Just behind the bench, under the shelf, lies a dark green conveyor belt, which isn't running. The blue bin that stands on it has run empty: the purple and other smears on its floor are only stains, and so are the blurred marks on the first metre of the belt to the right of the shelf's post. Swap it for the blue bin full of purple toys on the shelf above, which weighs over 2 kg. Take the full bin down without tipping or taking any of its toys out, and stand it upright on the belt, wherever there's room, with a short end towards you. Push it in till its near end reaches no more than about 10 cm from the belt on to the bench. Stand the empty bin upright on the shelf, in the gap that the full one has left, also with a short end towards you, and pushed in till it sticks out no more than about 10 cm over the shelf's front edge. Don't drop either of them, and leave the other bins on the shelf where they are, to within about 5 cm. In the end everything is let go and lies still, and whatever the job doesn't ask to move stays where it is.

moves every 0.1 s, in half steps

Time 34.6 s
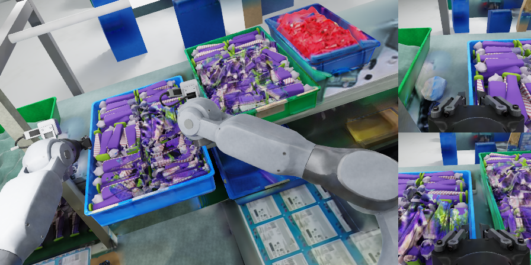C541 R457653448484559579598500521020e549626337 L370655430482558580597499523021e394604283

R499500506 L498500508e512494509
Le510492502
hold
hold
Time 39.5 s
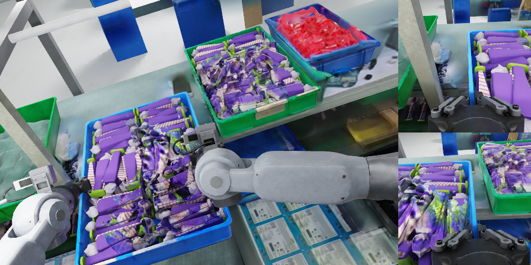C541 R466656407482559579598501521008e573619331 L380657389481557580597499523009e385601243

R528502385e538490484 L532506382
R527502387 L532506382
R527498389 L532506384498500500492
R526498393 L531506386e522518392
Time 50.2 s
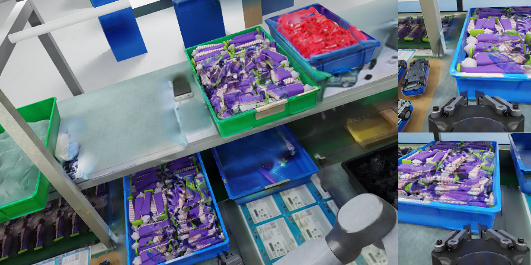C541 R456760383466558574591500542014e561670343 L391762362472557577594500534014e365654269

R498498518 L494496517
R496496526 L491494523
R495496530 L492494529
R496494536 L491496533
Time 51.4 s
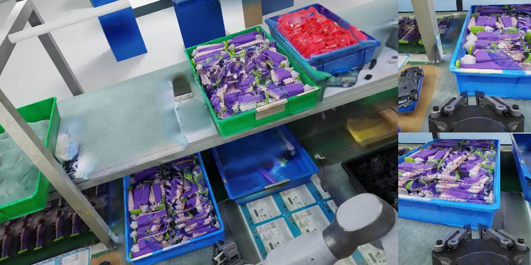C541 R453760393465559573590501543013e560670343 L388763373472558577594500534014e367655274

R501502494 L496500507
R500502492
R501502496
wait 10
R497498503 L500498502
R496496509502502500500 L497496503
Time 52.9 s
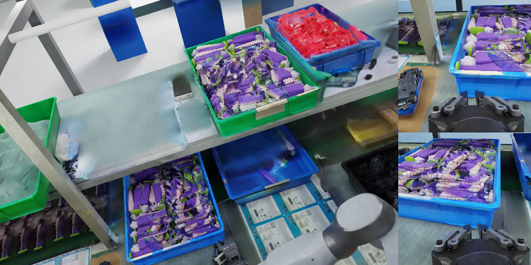C541 R453760393465559573590500543013e560670343 L388763374472558577594500534014e367655275

R495494513 L497492505502502500500
R495494513502502502500 L495490505
R495494515 L494496507
R493496515 L495498511
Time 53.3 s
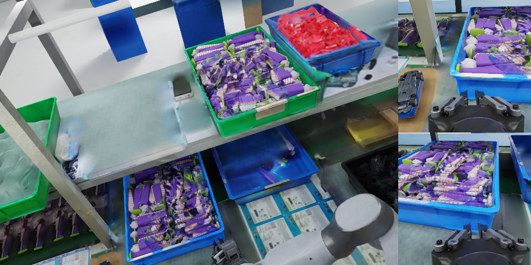C541 R453760395466558574591500542013e560670343 L387762375473557577594500533014e367654274

R492498517 L494498517
R493496523 L495494523
R495494530 L494494527
R495494534 L495494532
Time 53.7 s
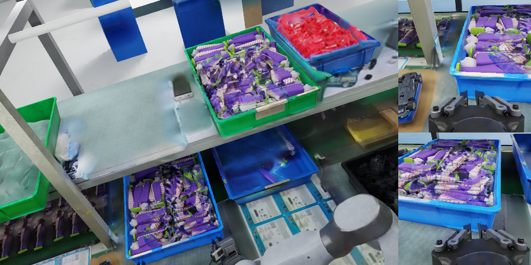C541 R451761397465559573591501542013e559671343 L386763377473558577594500533014e368654276

R494492536 L495494532
R494492538 L493492533
R494492538 L493492533
R496492538 L493492533
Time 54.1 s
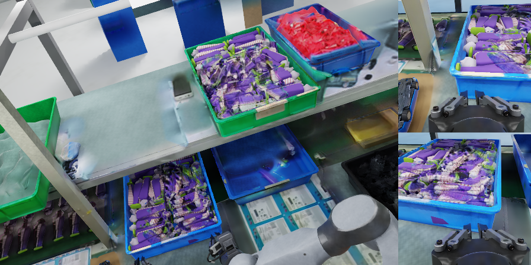C541 R450761402465559573591501542013e558671344 L385763382473558577594500533014e369655279

R496492536 L495492534
R496492538 L495492534
R496492538 L495492534
R496492538 L493492531
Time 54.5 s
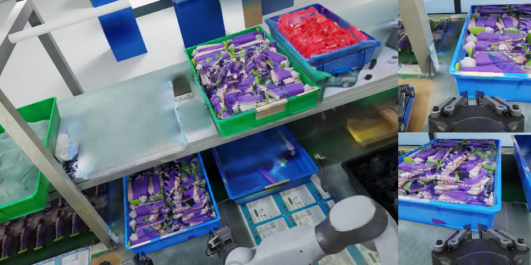C541 R449761407465559573591501542013e556671344 L384763387473558577594500533014e370655282

R496492536 L493492531
R496492536 L493492533
R496492536 L495492534
R496492538 L493492533
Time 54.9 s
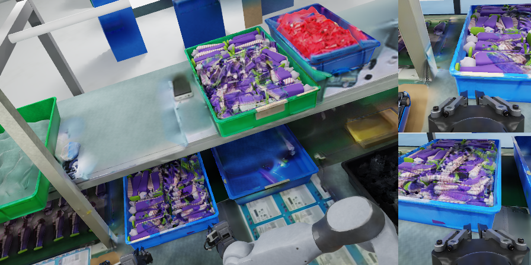C541 R448761412465558573591501542013e555672344 L383763392473558577594500533014e372655285

R496492536 L493494531
R496494536 L493494531
R496492536 L495492532
R496492538 L495492532
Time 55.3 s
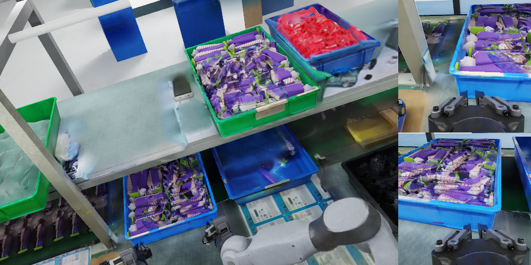C541 R447762416465559573591501543013e553673343 L381764397473558577594500533014e373656287

R496492538 L495492534e504510509
R496492536 L493492533e504510509
R498492536 L493492531
R498492534 L495492530
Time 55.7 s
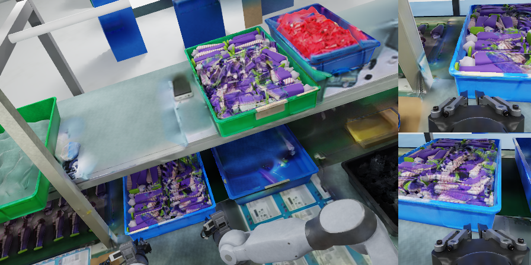C541 R445762421465558573590501543013e551673343 L380764402473558577594500533014e374658289

R500492527 L497492522
R502492517 L499492512
R502494511 L501494506
R502494509 L501494506
R502494511 L501494506
R502494511 L501494506
R502494511 L501494506
R502494509 L501494506
R502494509 L501494506
R502494509 L501494504
R502494509 L501496504
R503494507 L501496504
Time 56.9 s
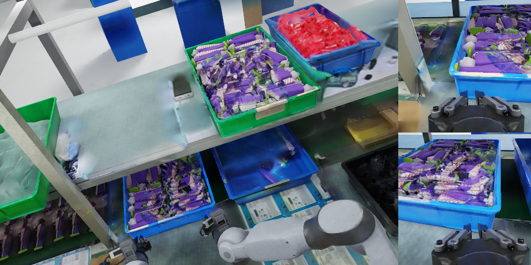C541 R445761423465558574591501542013e550674343 L380763404473557577594500533014e375658290

R503494507 L501496504
R503494507 L500496502
R503494507 L500496502
R501496504
R501496504
R501496504
R502496502
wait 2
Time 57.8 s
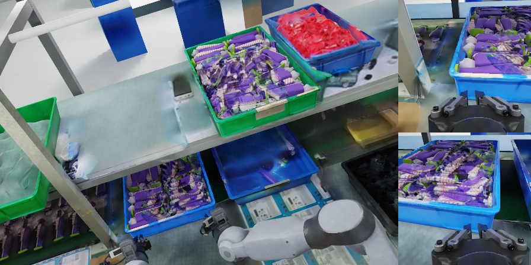C541 R445761424466558574591501542013e551673343 L380763404473557578594500533014e375657290

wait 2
R504492482 L504492480
R508484465 L508484463
R513476450 L523478454
R517470440 L535472452
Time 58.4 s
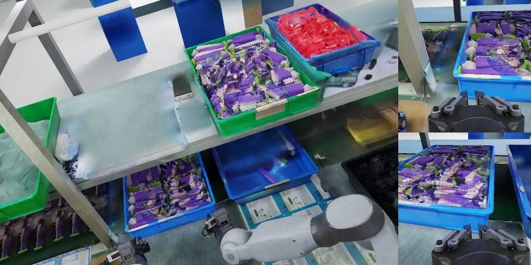C541 R450755420467557575592500540013e556669344 L382757399472556578594500534014e372654286

R535450461 L553450473
R546438477 L564440488
R563436492 L580434501
R573442496498498500500 L589438505
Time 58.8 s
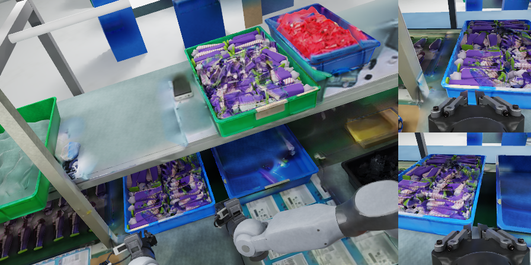C541 R462740419467556576592500540013e570659342 L394743398472556578594500534014e373649285

R591468504496502499500 L599462514498504498500
R604490513496504499500 L604484521498506498500e531502554
R616510520495504497508e587498468 L609504524496506499508
R620518523495504497508e584504465 L611514525496506499508
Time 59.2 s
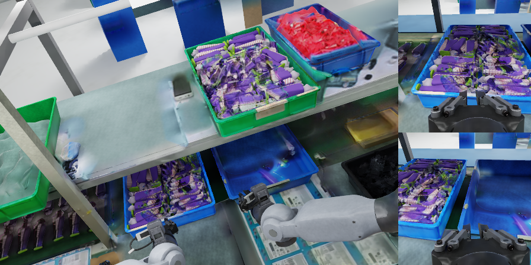C541 R485735426470557577593500536017e588654336 L415738403475556579595499531018e380648296

R620518524494506499509 L610514529496506499509
R620520523494506499506 L607514528496504501505
R623518525497506497507 L606510530496504501507
R627518528497508497505 L608512528496506499505
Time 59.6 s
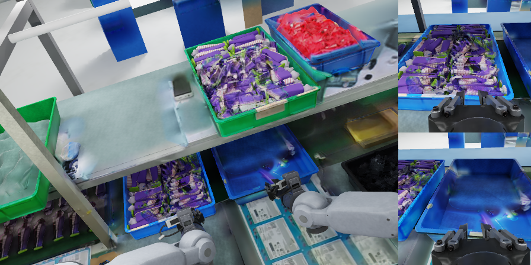C541 R511735433474557578595501531026e602653328 L437738410477557579596499528027e393649310

R625518528494508499507 L604512529496504499507
R625518530494506499505 L605516527496504501505
R626516532495506497507 L604512529496504501506e571528549
R626518530495508497505 L602514529496504499500e571532542
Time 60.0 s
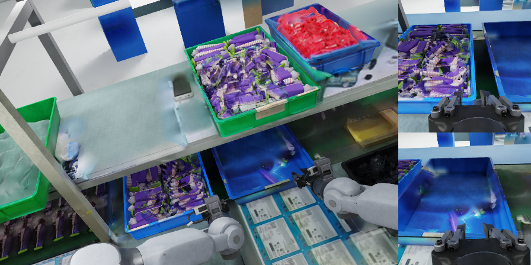C541 R537735441478559578597501526034e612653321 L459738417480558579597499525034e407653320

R607516526496508499505e531514472 L589514524496504499505
R592518520496506499500e523516479 L574514518
R559518511 L550512513
R539516507 L535512508
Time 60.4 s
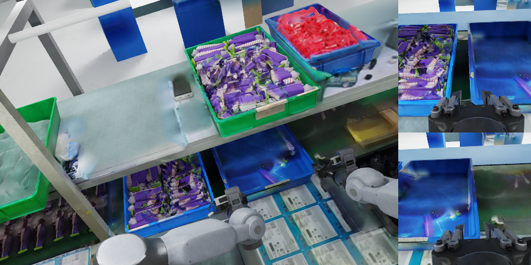C541 R554735447482559579598500522037e616654317 L473738422481558579597499524038e418656326

R515518497 L514514501e507518504
R504520491 L505514495e498516500
R493522486 L500516492
R493520486 L497512493
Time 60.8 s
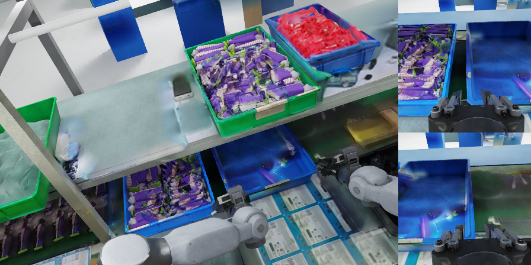C541 R556735448482558579598500522037e617654316 L474738422481559579597499524038e419657326

R492520488 L497512493
R492520488 L497512493
R492516490 L499510494
R493508494 L499506496
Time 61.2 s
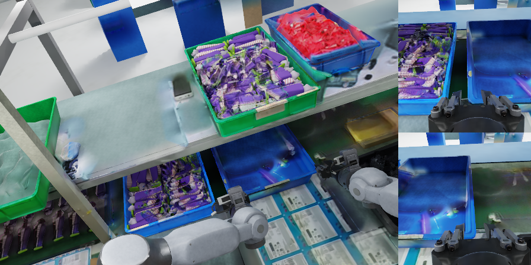C541 R556737447482560578597500522037e616655316 L474739422481559578597499524038e419658326

R495504497 L500504498
hold
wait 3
R496508520 L496506520
R492514537500502500500 L491512539
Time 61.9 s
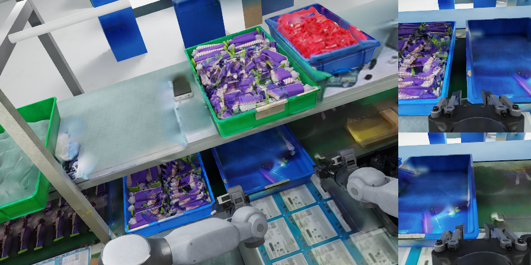C541 R554739448481560577597501523037e614655319 L474740424481560578597500523038e420659327

R492518566 L481520566
R487520587 L477526583
R490528590 L473532586
R498536584 L472538582
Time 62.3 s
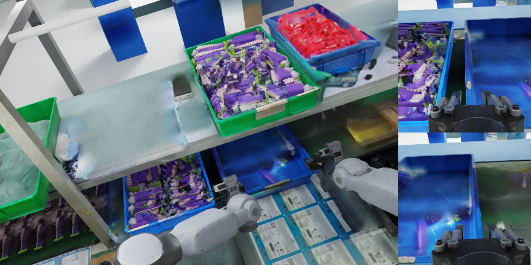C541 R550745464481560577597501523037e602661329 L471747440482560578597499523038e426664328

R504544564 L476544562e534546505
R505546550 L479548547
R506540536 L489544532
R504530530 L490534525
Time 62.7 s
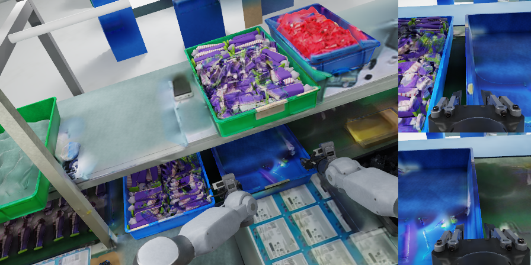C541 R548755472482561577597501523037e591669335 L468756448481560578597499524038e433672329

R506512518500502498462 L491516514500500500462
R506498510500502498462 L495504505500500500462
R507492506502502500474 L499496504502500500474
R503494505502500500484 L497496503502500500483
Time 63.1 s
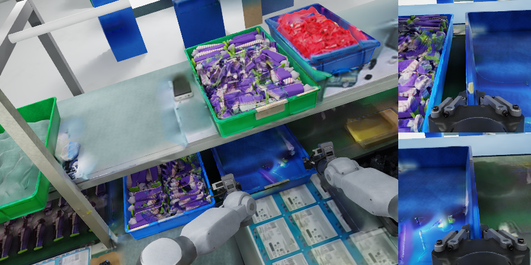C541 R549756473482561577598500522017e589670336 L468758449482560578597499523017e434674329

R503494505502500500483 L497496503502500500483
R503494505502500500483 L498496502502500500483
R504486501 L498486500
R505478497 L499478496
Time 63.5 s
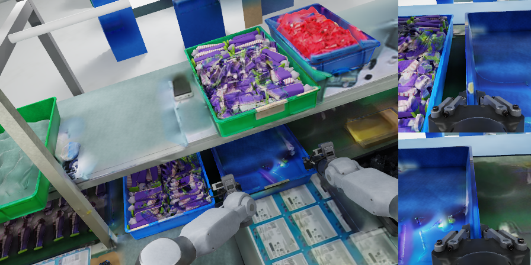C541 R549756473482561577597500522017e590670336 L468757449482560578597499523017e433673329

R505466495e513466497 L501468494
R506462493e515460495 L502464492
R505474497 L501474496
R502488500 L500488500
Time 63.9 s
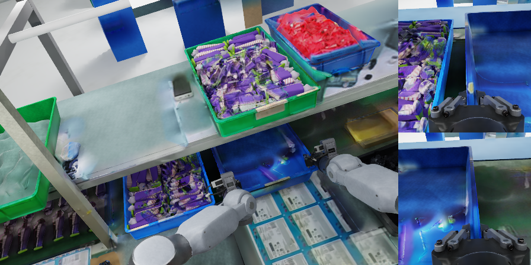C541 R549750472482561578597500522017e592665335 L468752447482559578597499523017e431670329

hold
R504496501
R502496500
R502496500
hold
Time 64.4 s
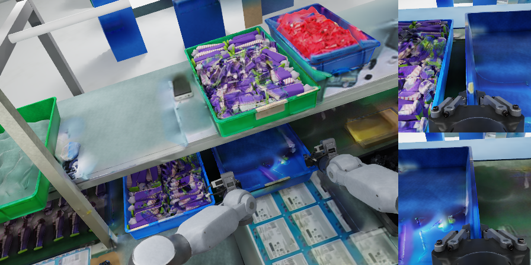C541 R549750472482560578597500522017e593664334 L468752447482559578597499523017e431670329

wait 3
R509500479 L505500479
R513500458 L511500457
R523504423 L523502423
R529502398 L528500400
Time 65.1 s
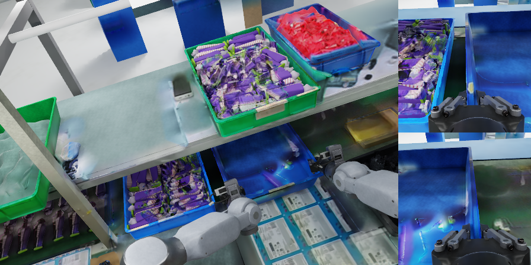C541 R553749461482560578597500522017e602660328 L471751436481559579597499524017e426668328

R535506381 L535504381
R536506375 L536504375
R536506377500500500490 L535504379
R535506381 L532504382500502502490
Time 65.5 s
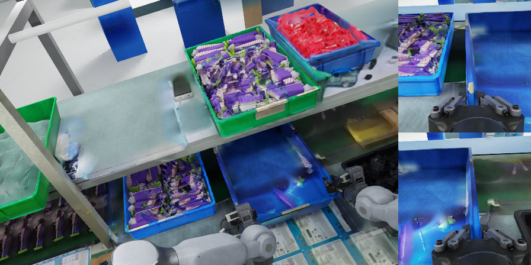C541 R560749437482559579597500523017e618656314 L479751412481559579597499524017e421666327

R527512406 L525510407
R520520431 L518518430
R510528463 L508528463
R508536481 L504538480e519502506
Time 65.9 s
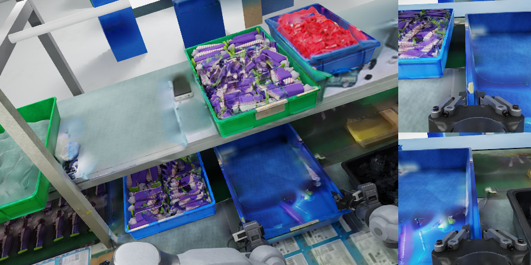C541 R563753425482559578597501522017e625656306 L482754400482559579597499523017e422666327

R506524493500500498516 L502526492500500500515e517496506
R502510498500500498516 L498508500502500502515
R502504502500500500513 L498502502500500500513
R498506500 L505506497
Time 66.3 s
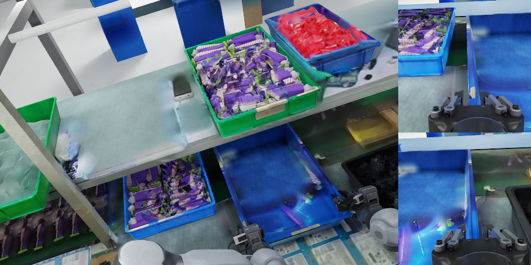C541 R564754425482559579598500522031e625657306 L481756400481558579597499524031e424665328

R498506498 L505506497
R497506497 L505506497
R497506497 L503504497
R498484498 L503486497
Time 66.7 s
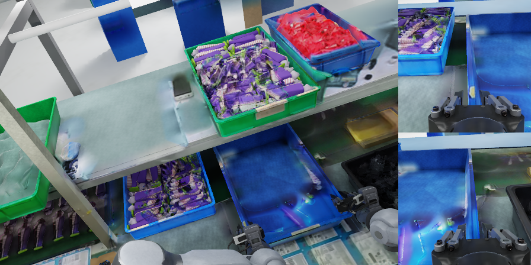C541 R564754425482559579597500522031e625657306 L481756400481558579597499524031e423665328

R500464500 L502466498
R497442512 L499444512
R494436517 L496436520
R490442545 L490444545
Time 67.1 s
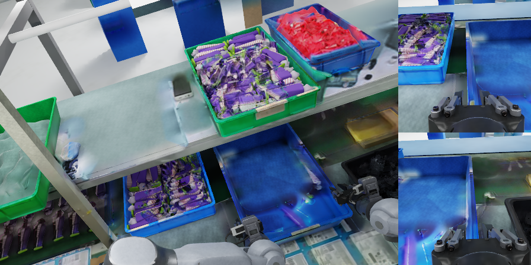C541 R563745427482560578597500522031e625654305 L481746403482559579597499523031e421660327

R486456564 L486454564
R485462577502500500507e471502541 L477464577502498500507
R487466579502502500507e468504542 L476466581502498500507
R493478560502502500506 L480476561502498500506
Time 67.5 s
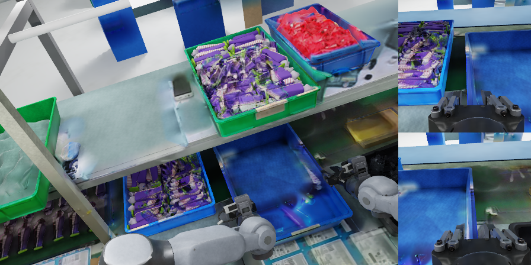C541 R559737442482559579597501522037e620653312 L478740417481558579597500523037e421657327

R495484542 L486480544
R502496519 L498492520
R501498506 L498494508
hold
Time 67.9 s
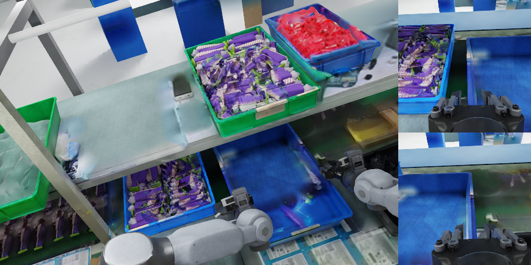C541 R559736445482558579598501522038e618653315 L477738421481558579597499524039e421657327

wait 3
R497510512 L496506520
R495516523 L491516539
R489524543 L481528566502498500500
R490530555504500501500 L478536581
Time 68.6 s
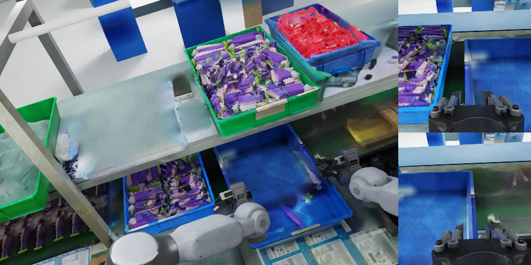C541 R557740451481558579597501523038e613655319 L476741430482558580597499523039e424660328

R491540557 L472542582502498502500
R496548554 L470546579e534554505
R495546548 L474552560e532554503
R497548542 L480554545
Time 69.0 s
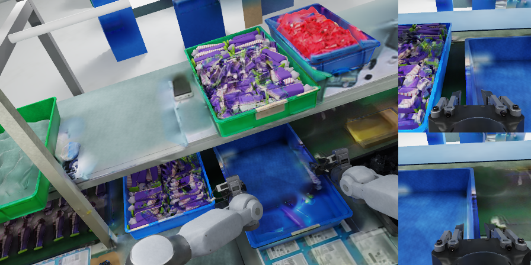C541 R554750461481558579597501523038e604662327 L472751444482557580597499523039e431669329

R498542534 L487544532
R498534528 L486538526
R500514516502502498461 L489522514502498500461
R501502506502502498461 L493508503502500500461
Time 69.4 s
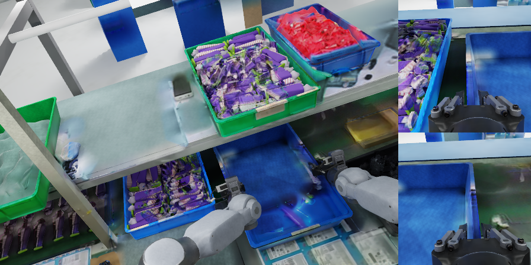C541 R554756465482558580598500522022e599667331 L471757448481557580597499523022e435674329

R502498502502500500473 L498500500502500500473
R502498500500500500484 L498502500500500502485
R502498500500500500484 L498502500500500502484
R500498500500500500484 L498500500500500502484
R500490498 L498492498
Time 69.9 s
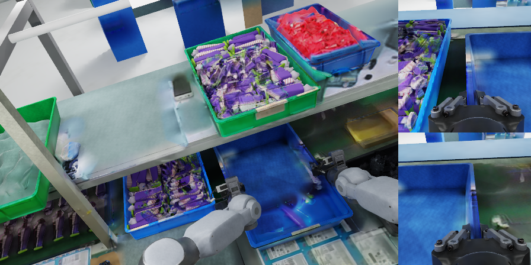C541 R554755465482558580598501522017e599666331 L471757448481557580597499523016e435674329

R503480495 L499484494
R504468493 L500472492
R502462492e511466494 L500464492
R501474496e504474499 L499476496
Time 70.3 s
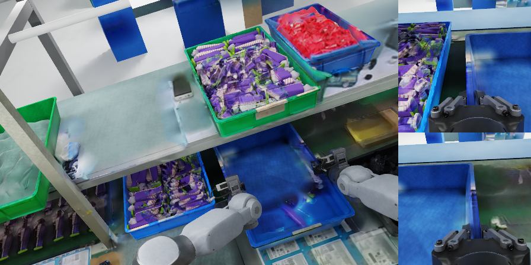C541 R554751463481558579598501522017e601663329 L471752447481557580597500523017e433671329

R500488502 L498490500
R502496502
R502496502
R502496502
R502496502
R502496502
R502496502
R500496502
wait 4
R503490484 L502490484
R505480470 L505480468
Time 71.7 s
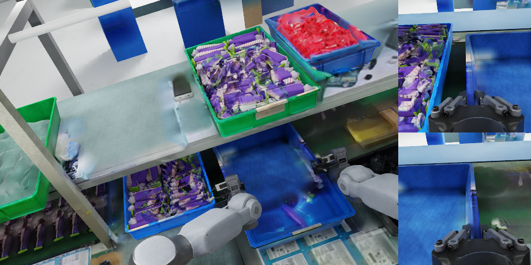C541 R554749461481557580597501522017e603660328 L471750444481556580597500523017e430669329

R510464445 L510466445
R513454425 L512456427
R515442407 L516442407
R515436395 L515436395
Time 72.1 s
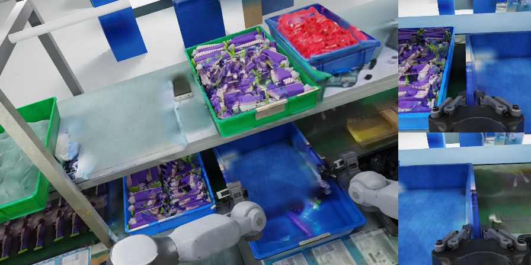C541 R557738446481557580597500522016e615653317 L473740429481556581597499523017e421660327

R502436390 L504436390
R490440387 L492438390
R465448392 L467446392
R445454396 L447454396
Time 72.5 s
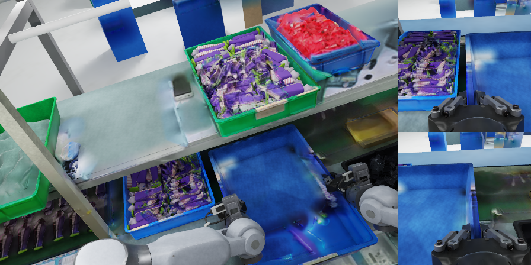C541 R552726424482557580598501522016e626648302 L469727407481556580597499523017e408651320

R423466405 L423466405
R408474414 L408472414
R396478424 L398480422
R393482427e472500545 L393484427e412464409
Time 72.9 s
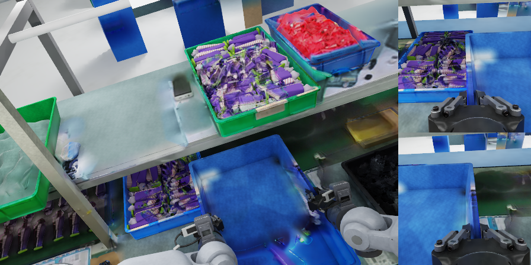C541 R534720408482557580598501522016e625646304 L450721391482556581597499523017e389645305

R393484429e461500555 L393486427e414468397
R393486429 L391484427
R393486429 L393484427
R393486429 L393486427
